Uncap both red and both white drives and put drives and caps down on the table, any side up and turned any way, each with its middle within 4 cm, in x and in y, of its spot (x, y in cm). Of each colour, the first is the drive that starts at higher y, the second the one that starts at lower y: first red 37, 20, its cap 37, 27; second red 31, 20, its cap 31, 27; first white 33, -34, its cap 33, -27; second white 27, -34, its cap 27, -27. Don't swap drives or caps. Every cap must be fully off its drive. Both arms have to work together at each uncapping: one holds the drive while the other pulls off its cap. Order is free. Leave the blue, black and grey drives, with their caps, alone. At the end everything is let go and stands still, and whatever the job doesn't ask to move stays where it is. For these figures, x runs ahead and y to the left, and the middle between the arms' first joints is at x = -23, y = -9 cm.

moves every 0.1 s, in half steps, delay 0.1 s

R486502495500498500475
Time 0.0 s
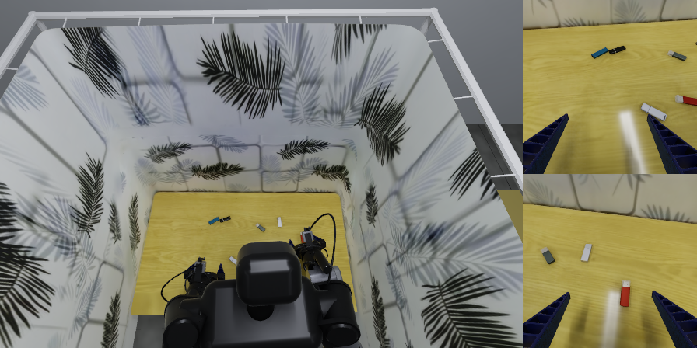C560 R542832364480560578597502523104e564787246 L438829335508555583600501490103e430769214

R473502492500496500475
R439506481498486498462e518498505
R414508473496476496474e529500512
R390512467493460493467
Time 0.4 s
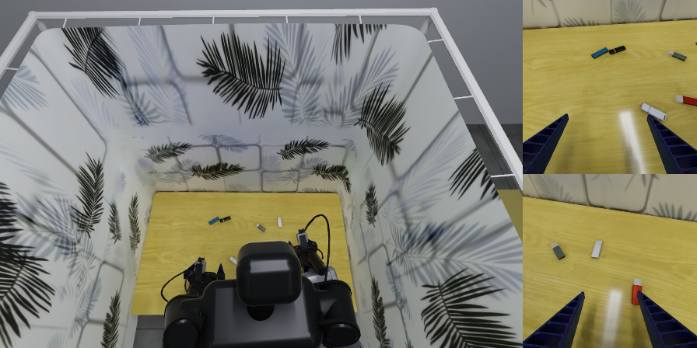C560 R534834361476561576596501529062e566787247 L438829335508555583600501490103e430769214

R383514464491448491479
R388516467491440489490e557512583
R398520467489434489500e557512605
R408526470489432487500
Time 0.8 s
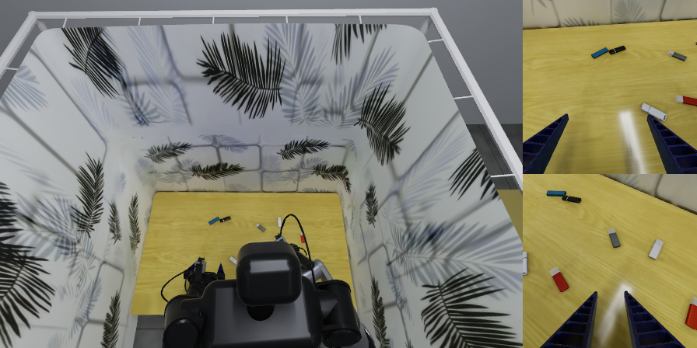C560 R508838352451570553573499569035e575789262 L438829335508555583600501490103e430769214

R414530475491436487500
R429536480493446489500
R445540483493456491500
R471538490495470492500
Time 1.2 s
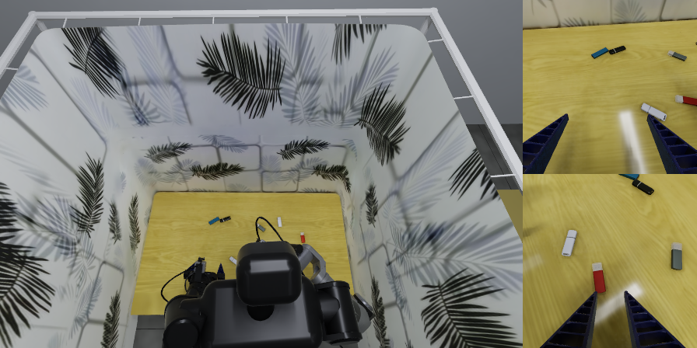C560 R493844347441575528543499590035e578791280 L438829335508555583600501490103e430769214

R488530497496482496500
R496516498498492498500
R502506502
hold
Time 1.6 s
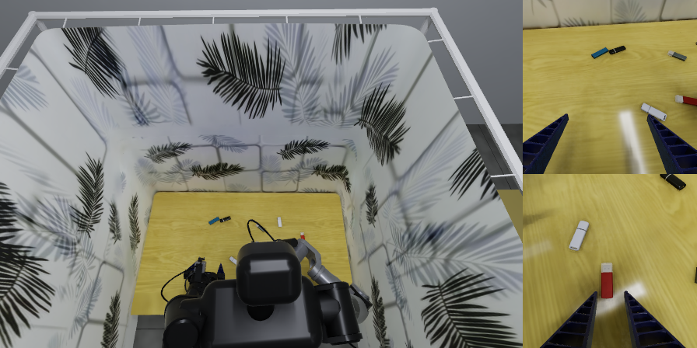C560 R491849346440578520532500595035e577791287 L438829335508555583600501490103e430769214

hold
R498506498
R494510498
R492510497
R492510497
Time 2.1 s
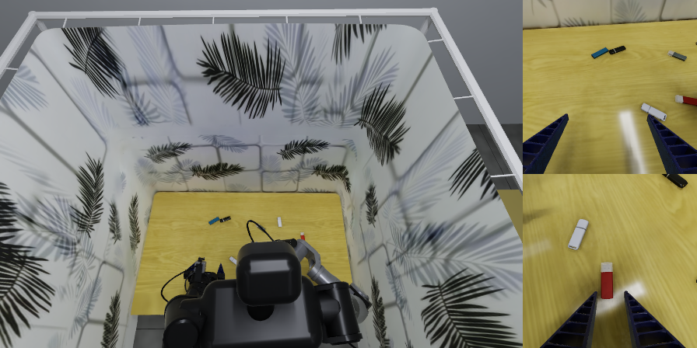C560 R490850346441578520532500595035e576791287 L438829335508555583600501490103e430769214

R496506498
R494508498
R492510497
R492512495
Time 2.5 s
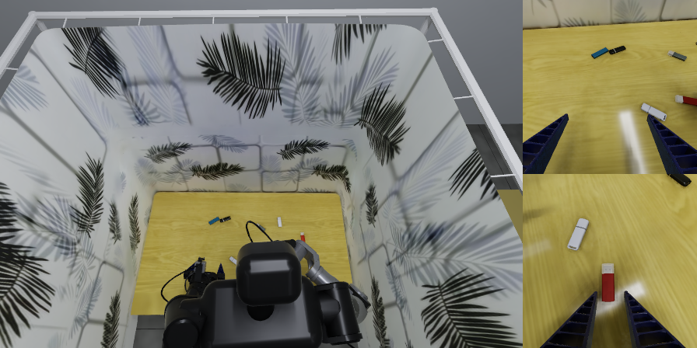C560 R489852346441578520532500595035e575791287 L438829335508555583600501490103e430769214

R494510496
R496506498
R496508500
R496510500
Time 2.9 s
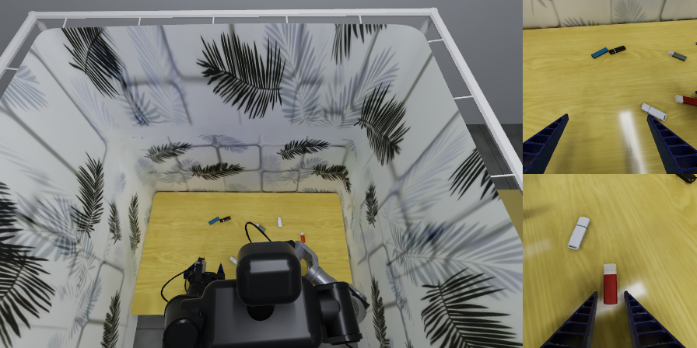C560 R489853346441578520532500595035e575791286 L438829335508555583600501490103e430769214

R498510498
R498508498
R498508498
R498506500
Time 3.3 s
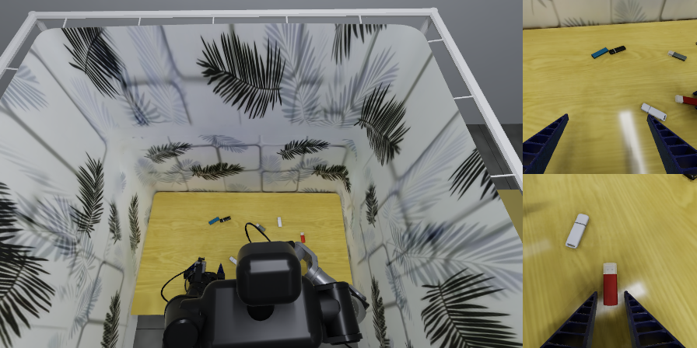C560 R488855346441578520532500595035e574792286 L438829335508555583600501490103e430769214

R498506500
R498506498
R498506498
R500500500
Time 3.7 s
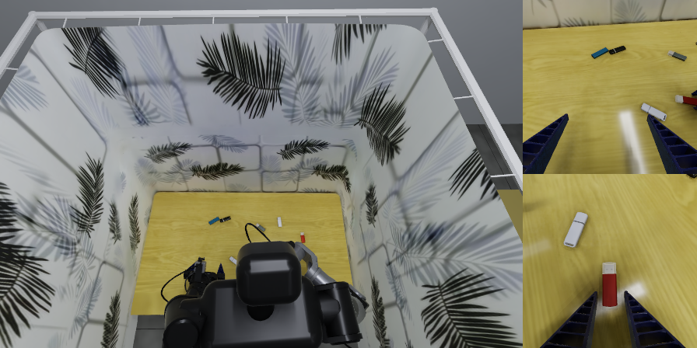C560 R488856346440578520532500595035e574792286 L438829335508555583600501490103e430769214

R500500500
hold
hold
R500500500500500500464
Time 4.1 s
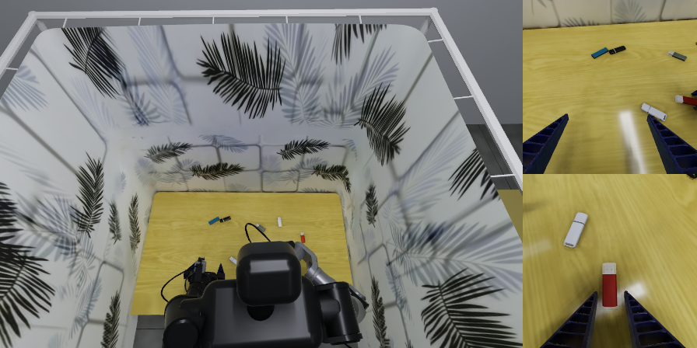C560 R488856346440578520532500595035e574792286 L438829335508555583600501490103e430769214

R500500500500500500464
R500500500500500500480
R500500500500500500484
R500500500500500500484
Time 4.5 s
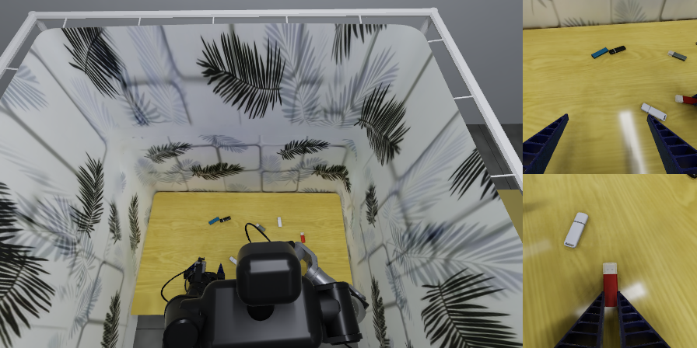C560 R488856346440578520532500595017e574792286 L438829335508555583600501490103e430769214

R500500500500500500484
R500486500 L499498510504506502481
R500470500 L496498520507512507481
R486444521522494500490 L493496540515526515470
R475428538540488501490 L493494556522538522478
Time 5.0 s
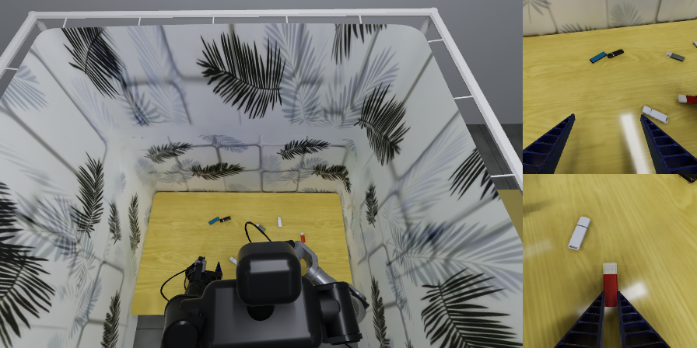C560 R488851348441577524530494595017e574792286 L438828339514551585598506481077e420769219

R456430548554482503490 L493494564530548529470
R451442562564480499490 L493494566534556531479
R443450561564480501490 L495498562535558533477
R443458561564480501490 L495498562535558533486
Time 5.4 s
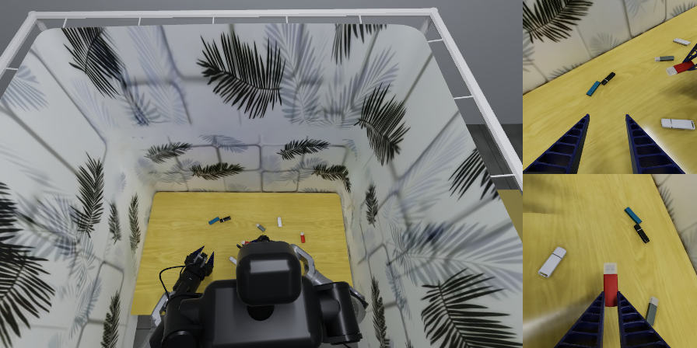C560 R478837361436560547518452586017e572792286 L437826353538534586579535450042e395767237

R445466564562480499490 L497500558533558533493
R442468565560480499490 L497500560535558535500
R451474560548484500490 L501502560535558535500
R458482551536488499490 L503500562535558533500
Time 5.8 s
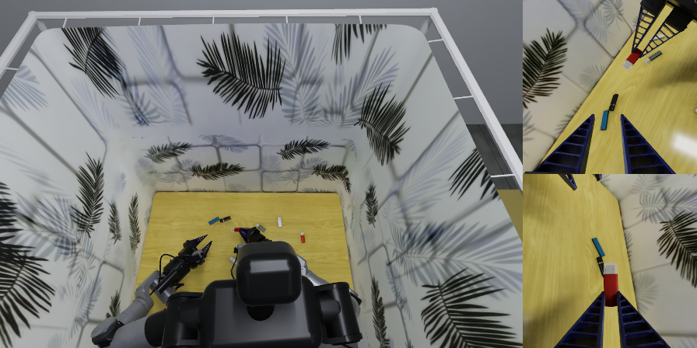C560 R467830375428537559508420559017e567793289 L438825364566526571541566437035e381762264

R471488536524494500490 L509498565533556533500
R482492523512496501490 L512500567532552531500
R493498511 L524502554526542524500
R496498504 L533504541520532520500
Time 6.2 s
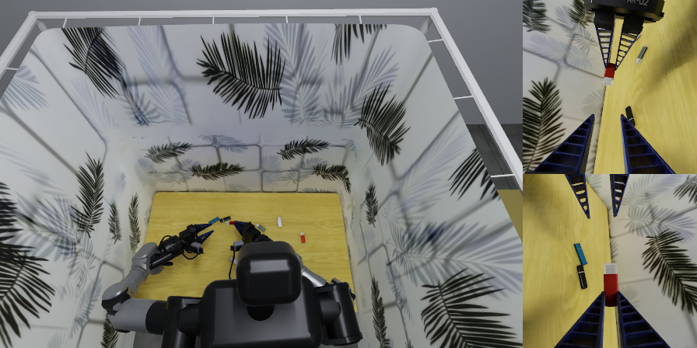C560 R463828381426530560506413550017e563794292 L442825376583528548502584446035e382763286

L534504521511516511500
L527500510
L516502499
L506502497
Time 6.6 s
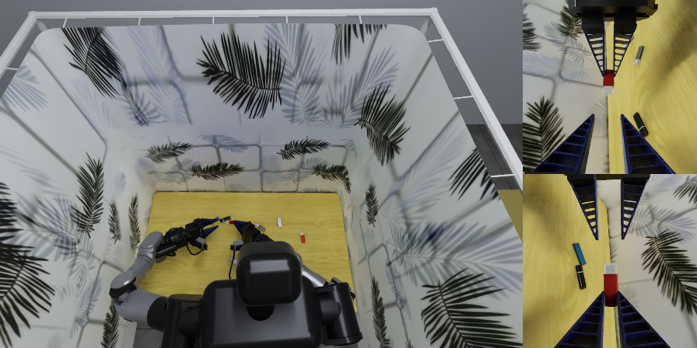C560 R463828381426530560505413550017e563794293 L447825379585530543495587451035e385764293

hold
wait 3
L510502501
L518502502
L532502503
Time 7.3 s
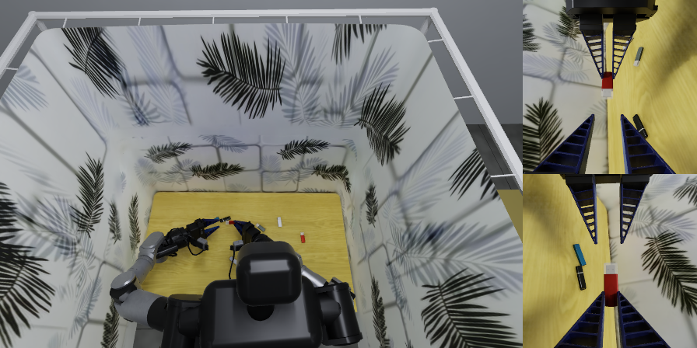C560 R463828380426530560506413550017e563794293 L449826379585530543494587450035e385764293

L540504503
L540502503500502498495
L532500503
L520500504500500500495
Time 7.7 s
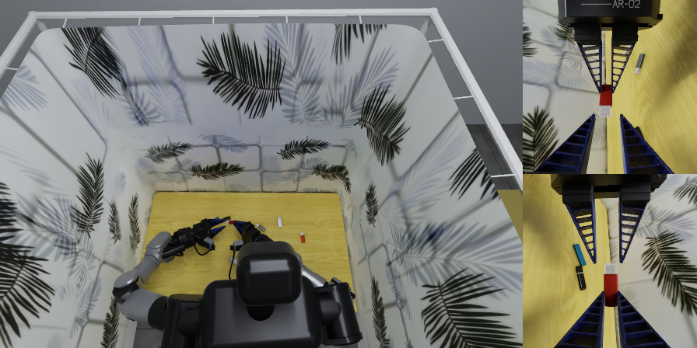C560 R463828380426530560506413550017e563794293 L455827379585530543495587450032e387766294

L514500503
L506500502500500500469
L502498500500500500470
L500500500500500500484
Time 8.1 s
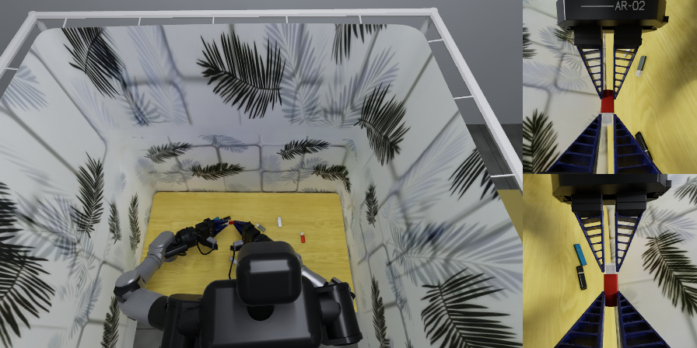C560 R463828380426530560505414550017e563794293 L457827380585530543495587450016e387766295

L500500500500500500484
L494498499500500500484
L490498499
L478498498
L470498497
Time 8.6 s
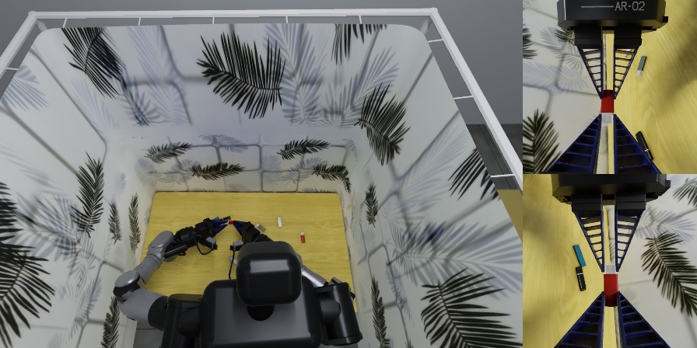C560 R462827380426530560506413550017e563794293 L457826380585530543495587451016e387766294

R504502502 L464500499
R508506505 L460502499
R511508507e509496509 L466506501
R515510507e509496507 L474508504498496504490
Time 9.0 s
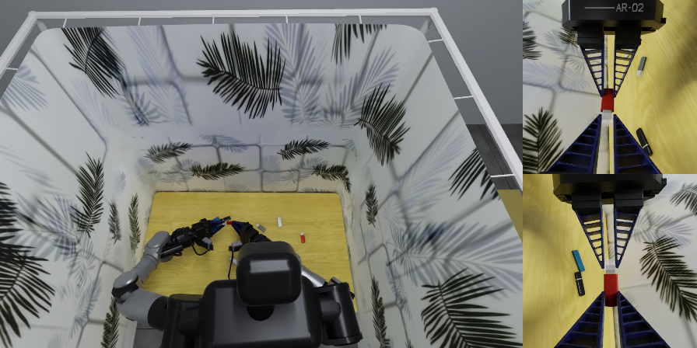C560 R460826379425528559507414550017e563794293 L454825378586528542495587451017e386765294

R515512507501502494490 L480510504498496504490
R515510507 L482510504
R504504500 L496502500
hold
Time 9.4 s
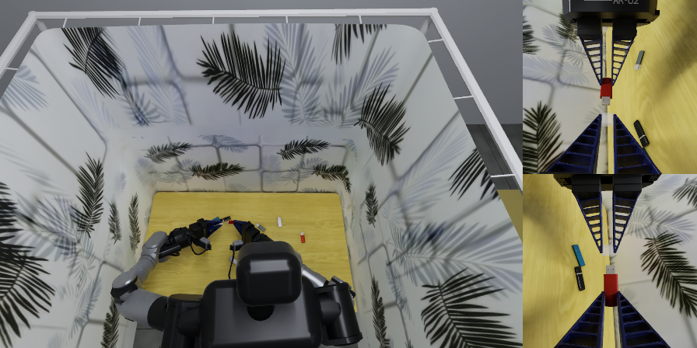C560 R462827381426530560505413549017e564793294 L451826379585530543495586450017e385765293

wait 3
L482500504498494496490
L465500507495486492490
L438506525485470483490
L420510541480458474490
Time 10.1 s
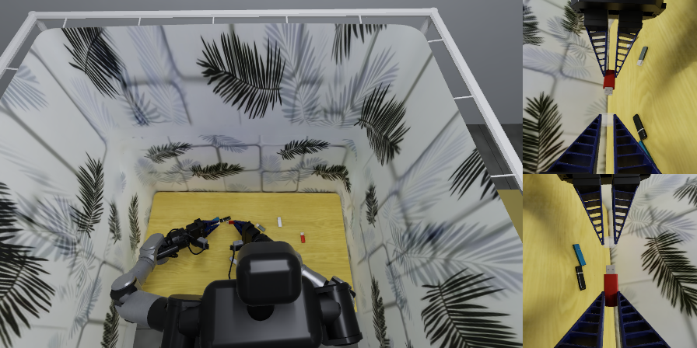C560 R462828380426530560505413550017e564793294 L443826382582526551507583445017e386766291

L411518551477448468490
L413520557473442464490
L419524559471440461490
L423524560471440461490
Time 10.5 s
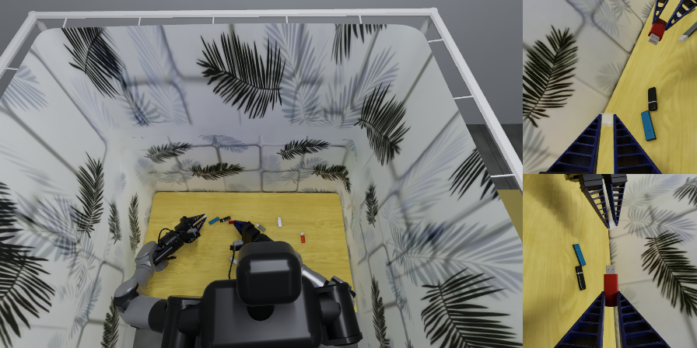C560 R462828380426530560505413550017e564793294 L425830394561520577551564443017e388771288

L427528556471440461490
L431526558471438461490
L435530559473440460490
L435530561473440460490
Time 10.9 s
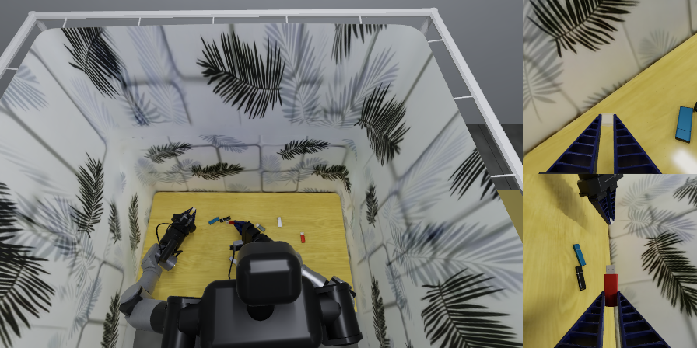C560 R462827380426530560505413550017e564793294 L412836404532525591584537460017e393776287

L431542562473442464490
L432546565475444464490
L448556550480454472490
L463558537486464479490
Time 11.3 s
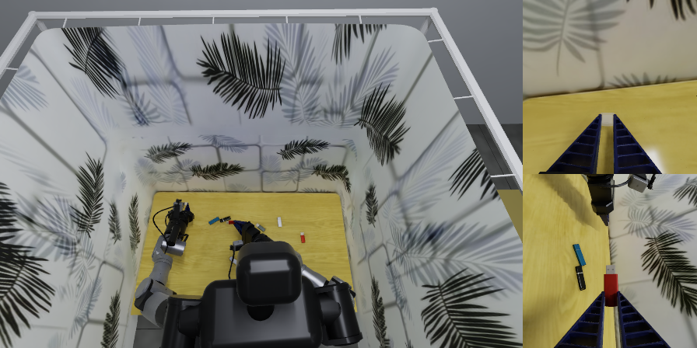C560 R462827380426530560505413550017e564793294 L397847418499540592600505498017e404781297

L481552516491480487490
L492536505496496498490
L498522500
L498510500
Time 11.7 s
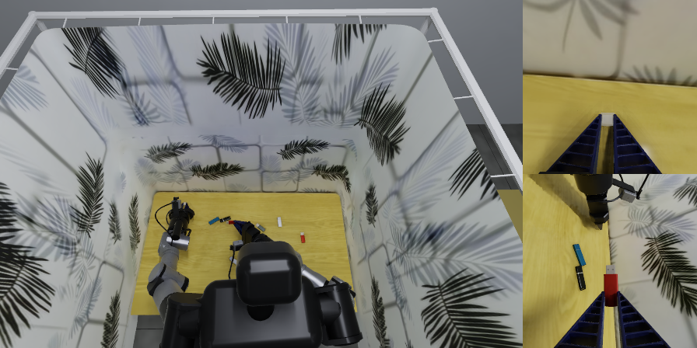C560 R462827380426530560505413550017e564793294 L395855420494544590600499507017e411780307

L502504500500500500518
L502502500500500500518
L502502500500500500514
hold
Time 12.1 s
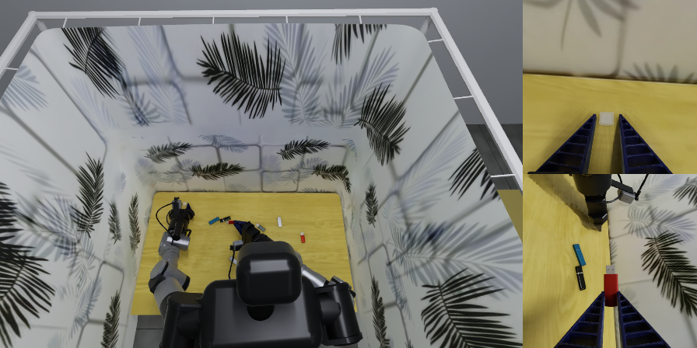C560 R462827380426530560505413550017e564793294 L394856420494544590600500506032e412779308

hold
hold
L502486500
L500470498
L513446485509514509500
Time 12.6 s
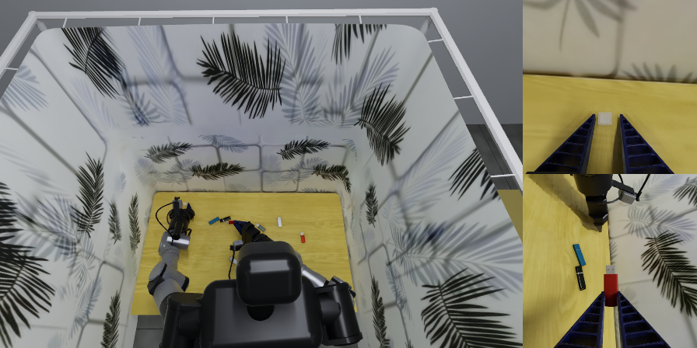C560 R462827380426530560505413550017e564793294 L395853419494545589600500506033e409780304

L530430472518530520500
L548438454522544526500
L563446445525552532500
L567460437525556536500
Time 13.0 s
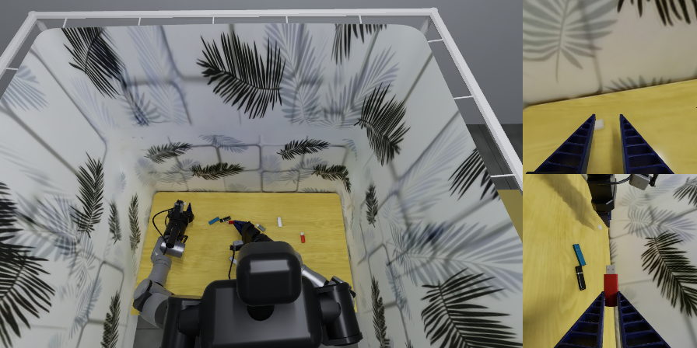C560 R462827380426530560505413550017e564793294 L404840411514531594596521479033e398780291

L565466439525556536500
L561470443527558536500
L563474443527558536500
L559476445525556536500
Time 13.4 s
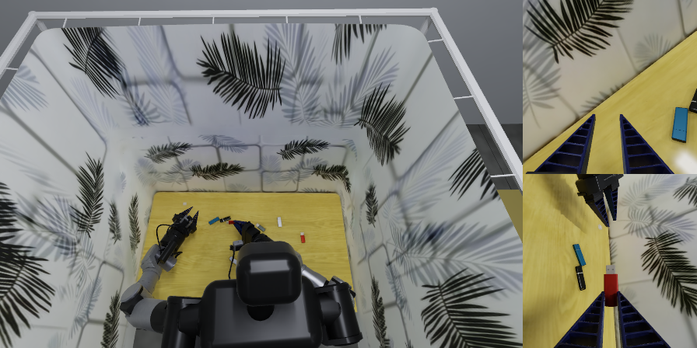C560 R462827380426530560505413550017e564793294 L416834400543521588574547452033e391775287

L563474447527556536500
L565476447527556536500
L567476447527554536500
L574476450525552534500
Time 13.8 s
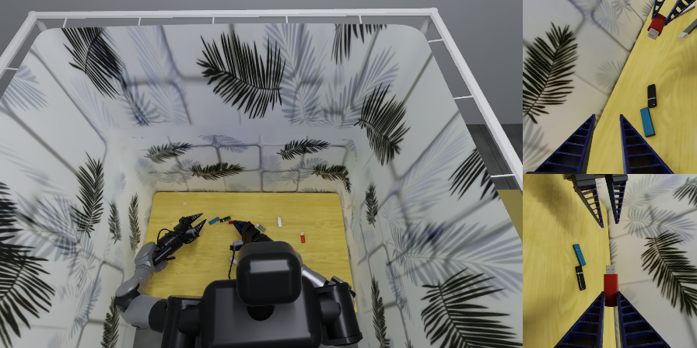C560 R462827380426530560505413550017e564793294 L432829387573523565529576442033e387769290

L582478451524552530500
L577484464520540524500
L568492480515530517500
L551498490507516509500
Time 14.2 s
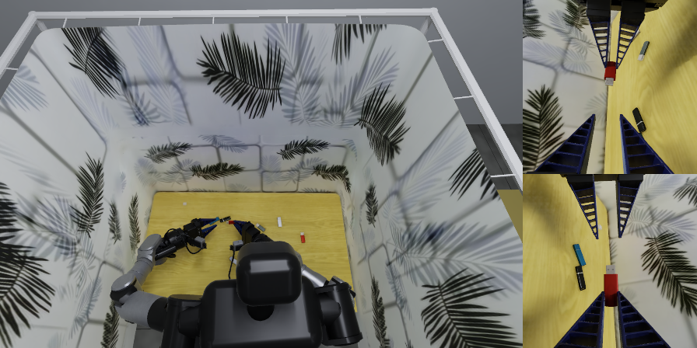C560 R462827380426530560505413550017e564793294 L447826379584530545497586449033e385765292

L534498501
L516500499
L506498499
hold
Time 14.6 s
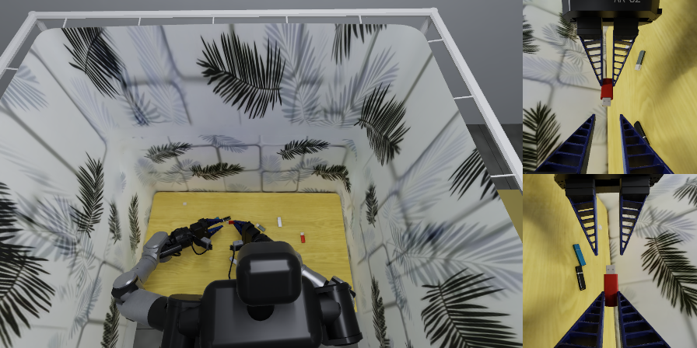C560 R462827380426530560505413550017e564793294 L451826379585530543495587450033e386765294

hold
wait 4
L508502501
L516502501
L532502503
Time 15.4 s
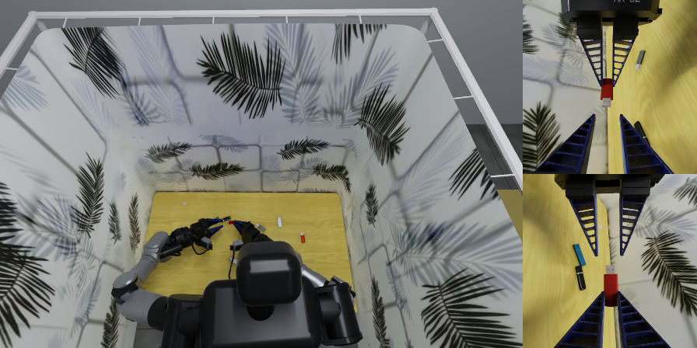C560 R462827380426530560505413550017e564793294 L452826380585530544495587450033e386765294

L542502504
L540500501
L532500501
L522500502500500500495
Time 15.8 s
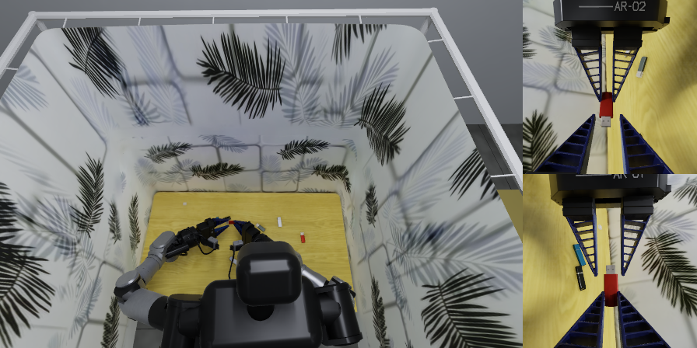C560 R462827380426530560505413550017e564793294 L459827380585530544495587450033e387767294

L516500501500500500495
L508500501500500500468
L504500498500502500470
L500500500500502500483
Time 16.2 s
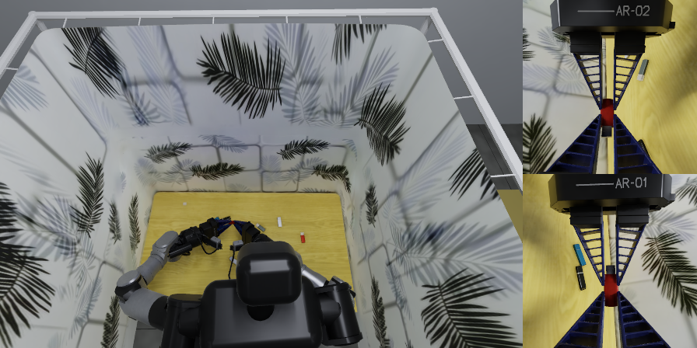C560 R462828380426530560505413550017e564793294 L461827380585530544495587450017e388767295

L500500500500500500483
R500500500500500500518 L502500500500500500483
R500500500500500500518
R516502501500502500514 L482498497
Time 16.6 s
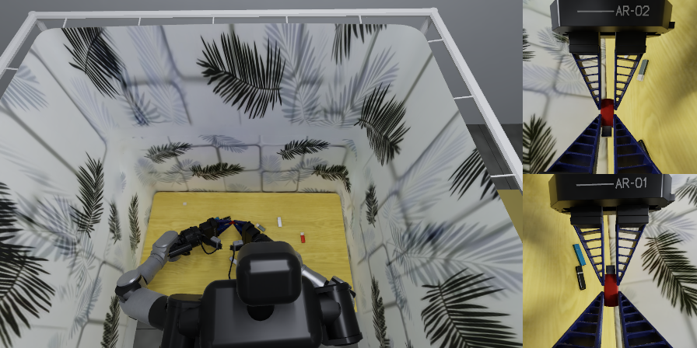C560 R462828380426530560505413550032e565793293 L461827380585530543494587450017e388767295

R530504503 L466496497
R564510499496508506500 L434500517491478487490
R589510495491514509500 L415504533482460474490
R611518487483524513500e552492434 L412516547477448466490
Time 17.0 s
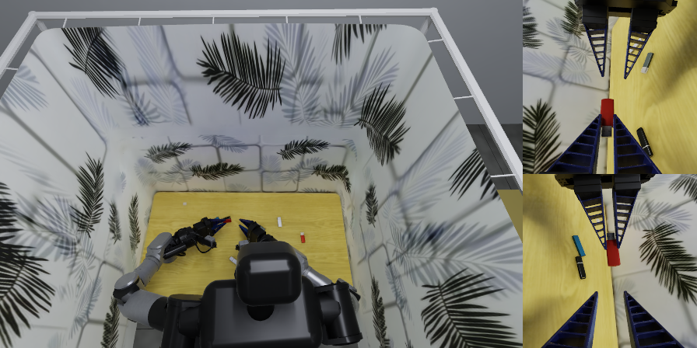C560 R472829380428530563509414551034e569793289 L452826382583526550506584446017e387768292

R620514484478530518500 L417520561473440462490
R620518480474538522500 L427524562471438459490
R618518480472544526500 L431524562473438460490
R610518479470550528500 L437526561471438457490
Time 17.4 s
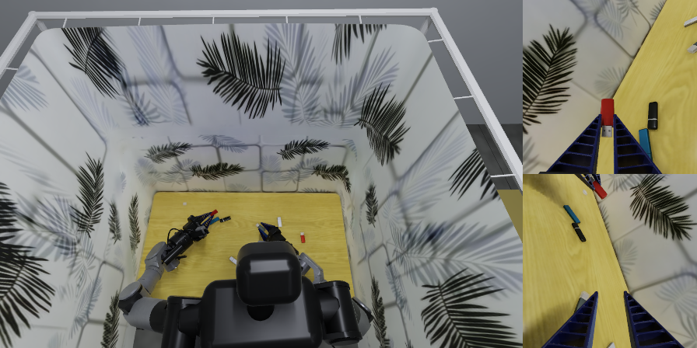C560 R496832377440532573534427559034e576791273 L436830395561518577552564444017e392775287

R608520483465552529500 L437530561471438457490
R600518482465554531500 L441530561473438458490
R600518484465554531500 L443534561473438458490
R594520482465556533500 L441544563473440458490
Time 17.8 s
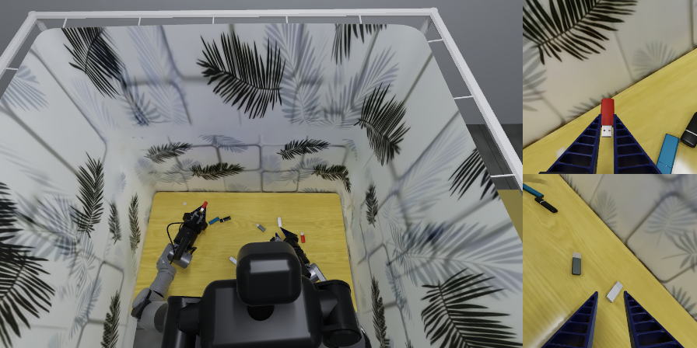C560 R518837373462541583569453555034e569790256 L423837408527523594589532467017e402784286

R594522484465556531500 L440550565473440460490
R590526481465554531500e473500488 L454556550479452468490
R590528483465552529500e494504505 L469560534484462475490
R573532486472542522500 L481554514489480487490
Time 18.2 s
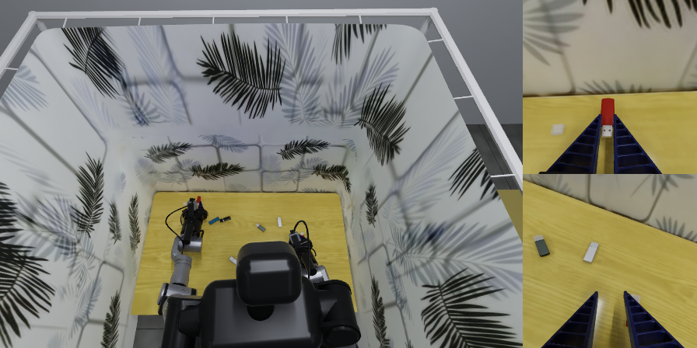C560 R537843369485558580595485529034e561790250 L413848419498536593600504501017e419790295

R557532493480534518500 L496538504496494496490
R535532495487524513500e517504517 L494524498
R518526498491514507500e531502519 L500512498
R504516498494504503500 L502502502500500498518
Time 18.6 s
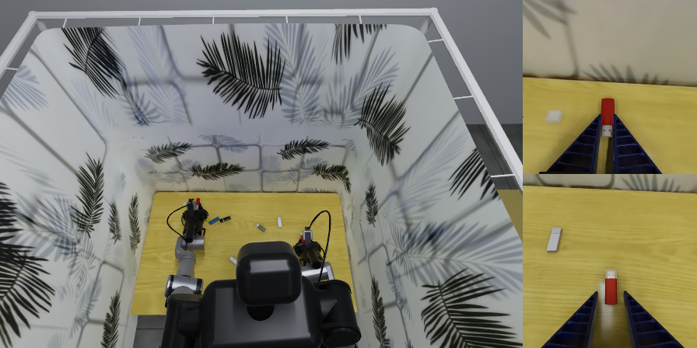C560 R548850367495567574600500507034e561791252 L412855420494539592600501506017e423788301

R500506500 L502502500500500498518
L498488500500500500514
Re538494507 L498472500
Re545492510 L499454492
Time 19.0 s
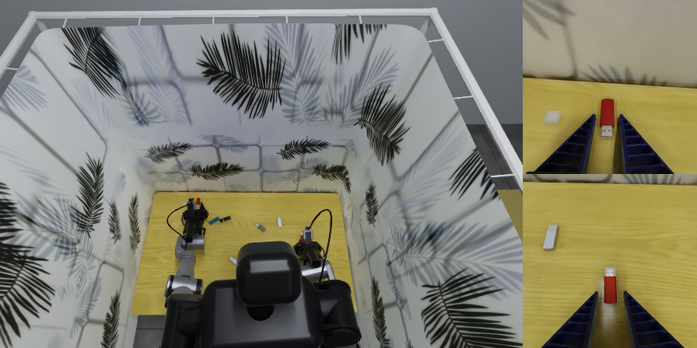C560 R548850367495568573600501505034e564791254 L412853420494539592600500506033e423789299

L501444484
L499456484
L499470486
Re530494506 L499490490
